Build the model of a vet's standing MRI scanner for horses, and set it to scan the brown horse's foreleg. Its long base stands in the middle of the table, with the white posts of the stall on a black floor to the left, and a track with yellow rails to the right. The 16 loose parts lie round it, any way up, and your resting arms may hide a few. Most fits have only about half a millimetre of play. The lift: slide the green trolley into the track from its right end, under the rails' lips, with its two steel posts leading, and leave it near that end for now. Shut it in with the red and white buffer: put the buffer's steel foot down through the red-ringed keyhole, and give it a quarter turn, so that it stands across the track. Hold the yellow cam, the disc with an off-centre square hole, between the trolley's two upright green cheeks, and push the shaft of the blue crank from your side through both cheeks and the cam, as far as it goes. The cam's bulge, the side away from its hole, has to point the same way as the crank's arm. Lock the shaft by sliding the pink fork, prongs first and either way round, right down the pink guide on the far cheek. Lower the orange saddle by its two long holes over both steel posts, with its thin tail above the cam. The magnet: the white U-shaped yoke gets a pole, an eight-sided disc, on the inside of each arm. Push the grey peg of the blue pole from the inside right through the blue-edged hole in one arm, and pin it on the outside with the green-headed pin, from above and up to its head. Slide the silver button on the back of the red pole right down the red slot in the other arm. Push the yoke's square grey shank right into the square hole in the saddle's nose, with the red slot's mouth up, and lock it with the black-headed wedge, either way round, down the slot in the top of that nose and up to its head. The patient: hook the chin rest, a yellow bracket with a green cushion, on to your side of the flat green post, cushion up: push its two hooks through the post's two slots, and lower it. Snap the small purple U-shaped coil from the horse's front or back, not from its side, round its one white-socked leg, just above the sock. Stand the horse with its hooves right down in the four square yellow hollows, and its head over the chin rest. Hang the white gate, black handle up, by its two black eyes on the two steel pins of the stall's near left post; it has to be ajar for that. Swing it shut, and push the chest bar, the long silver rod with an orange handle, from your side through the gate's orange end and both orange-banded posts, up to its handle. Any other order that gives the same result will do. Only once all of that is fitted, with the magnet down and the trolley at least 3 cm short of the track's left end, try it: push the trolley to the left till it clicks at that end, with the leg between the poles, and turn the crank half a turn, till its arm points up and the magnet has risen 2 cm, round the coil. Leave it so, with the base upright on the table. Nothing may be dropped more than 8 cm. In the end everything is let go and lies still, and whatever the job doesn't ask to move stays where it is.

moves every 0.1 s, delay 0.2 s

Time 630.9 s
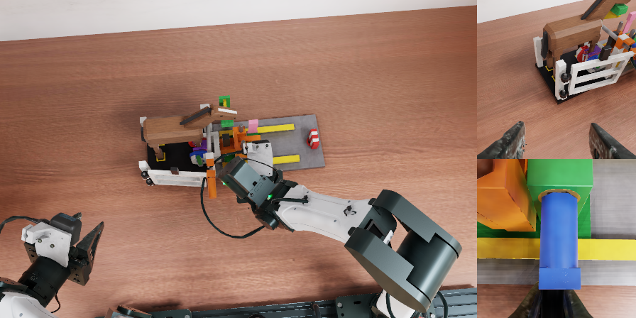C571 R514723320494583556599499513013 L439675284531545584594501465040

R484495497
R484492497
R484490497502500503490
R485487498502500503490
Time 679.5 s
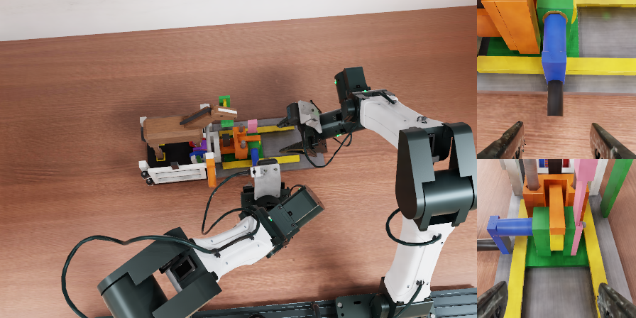C571 R526712338415553493491500600060 L516716313489571570599502513041

R488507503
R488507504500498499500
R488508503500498499500
R490508503
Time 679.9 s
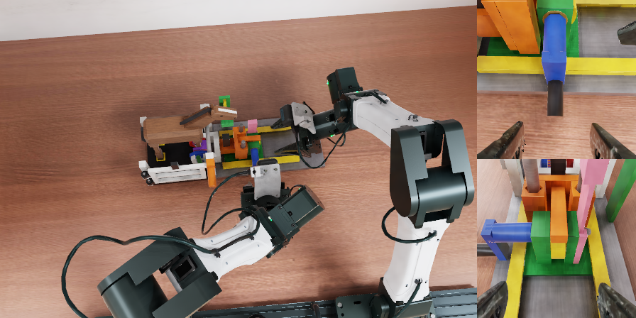C571 R523713338415553491489500599060 L516716313489571570599502513041

R493506503
R495504504
R495504504
R495504504
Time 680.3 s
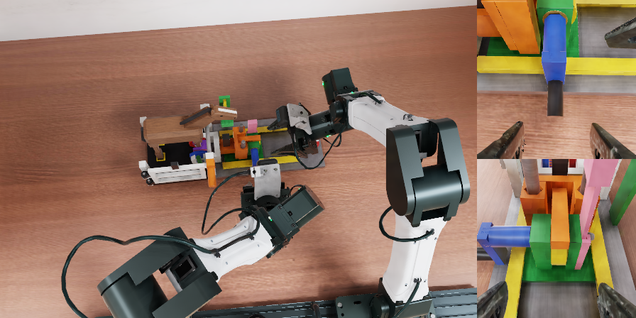C571 R522714338416553490488500599060 L516716313489571570599502513041

R496503502
R498502501
hold
hold
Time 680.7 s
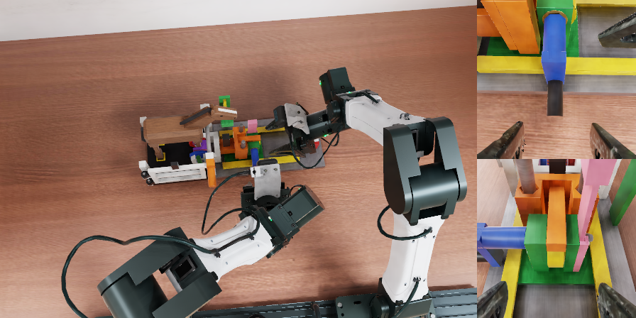C571 R521715338416553489488500599060 L516716313489571570599502513041

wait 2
R494503500
R489506499
R491506497
R492508494497500499500
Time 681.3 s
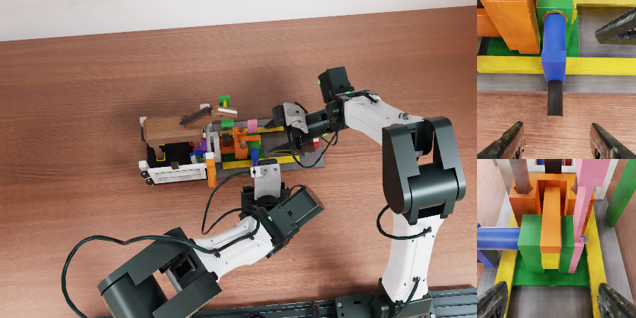C571 R520716339416553490487498599060 L516716313489571570599502513041

R494509495497500499500
R495509495497500499500
R495508494497500499500
R495507496
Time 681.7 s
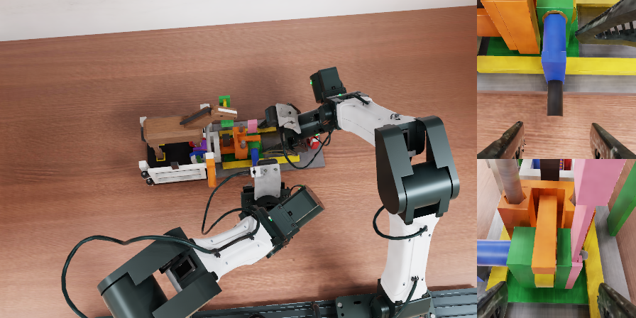C571 R516717339416553490487498599060 L516716313489571570599502513041

R496506495
R496507494497501500500
R496508494497501500500
R499508492496501499500
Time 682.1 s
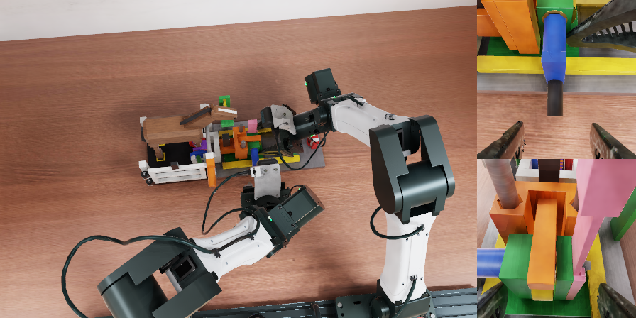C571 R514718340416553490486497599060 L516716313489571570599502513041

R500508491496500499500
R502507491496500499500
R502507492497500499500
R502506492497500499488
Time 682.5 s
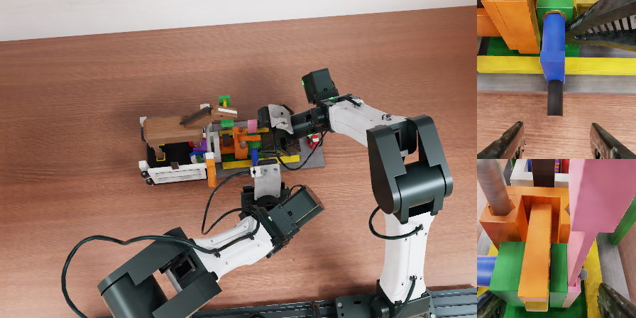C571 R513718340416553490487497599060 L516716313489571570599502513041

R502506492497500499488
R502506494498500499494
R502504497
R502503497
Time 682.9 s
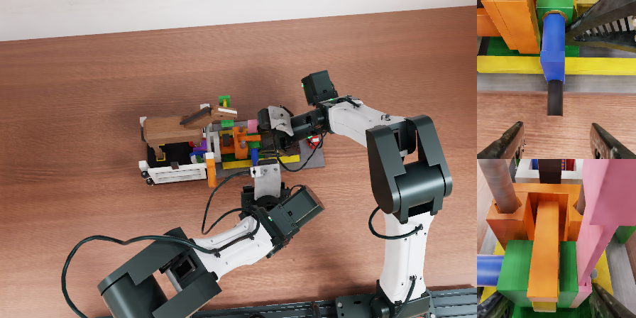C571 R513719338416553489487499599049 L516716313489571570599502513041

R501502498
R501501499500500500487
R500500500500500501487
R500500500500500501494
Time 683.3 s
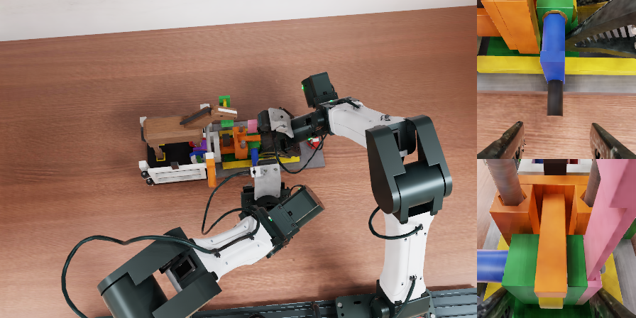C571 R513720338417554489487500599046 L516716313489571570599502513041

R500500500500500501495
R500500500500500500495
R500500500500500500505
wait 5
R504500502
R508501503500501499500
R508501503
R507501503
R508502503
R510502504
R512502504
R513502505
R514502505
R514502505
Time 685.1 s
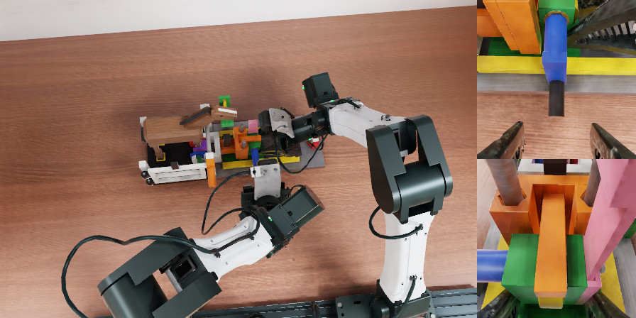C571 R513720338416554489487500599042 L516716313489571570599502513041

R514502505
R513501504
R512501504
R511500503
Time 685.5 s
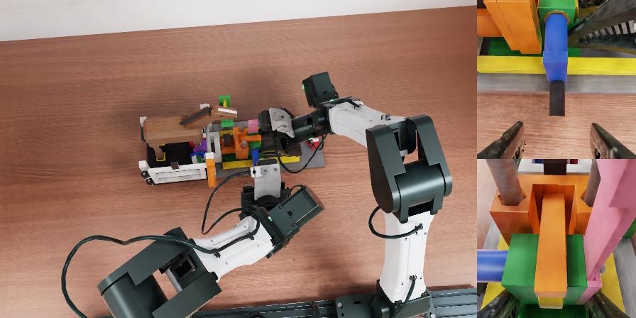C571 R514720338416554488486500599042 L516716313489571570599502513041

R510499503501501500500
R510499503
R510500503
R510500503
R510500503
R510500503
R510499503
R510499503
R510500503
R510499503
R510499503
R510500503
R509500503
R510500503
R508502503500502498500
R507505504500503497500
R506506504500503496500
R508507504499503495500
R510508504499504495500
R511509505499504494500
R513510505499505494500
R513510506499505493500
R514510506499505493500
R514510506499505493500
R513510506499505493500
R514510506499505493500
R514510506499505493500
R513510506499505493500
R513510505499504494500
R513510505499504494500
R513510506499504494500
R513510506499504494500
R513509506500504494500
R513509506500504494500
R513510506500505494500
R513510506500504494500
R513510505499505494500
R513510505499504493500
R513510505499504493500
R513510506499504493500
R515510507500505493500
R518511507499505493500
R519512507499505492500
R521513508499506492500
R522514509499506491500
R521514509499506490500
R519515509499506490500
R517515509499506489500
R516515509499506489500
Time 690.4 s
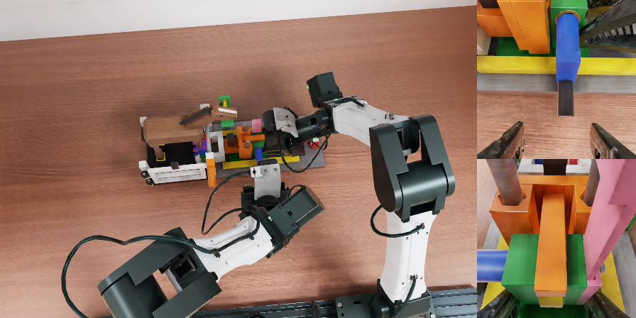C571 R516720338416553489487500599042 L516716313489571570599502513041

R516515509499506489500
R516515509499506489500
R516515509499506489500
R516515509499506490500
R516515509499506489500
R516515508499506489500
R516515508499506489500
R516515509499506489500
R516515508499506489500
R516515509499506489500
R516515509499506489500
R516515509499506489500
R515515509499506489500
R516515509499506489500
R516515509499506489500
R516515508499506489500
R500500500500500500500
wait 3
R504502500
R506503501499501498500
R509503502
R510503503
R511503503
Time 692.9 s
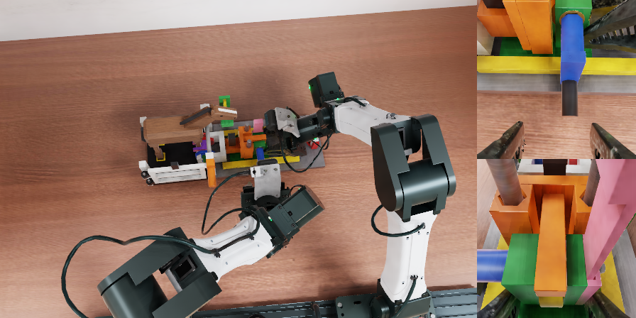C571 R517720338416553489487500599042 L516716313489571570599502513041

R510503503
R510503503
R510503503
R509503503
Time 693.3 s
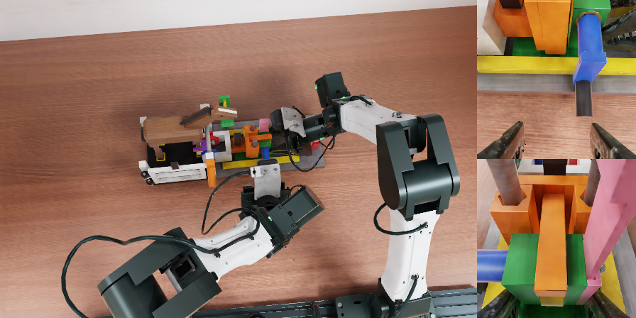C571 R520720338416553489488500599042 L516716313489571570599502513041

R508503503
R507503503
R507503503
R506502503
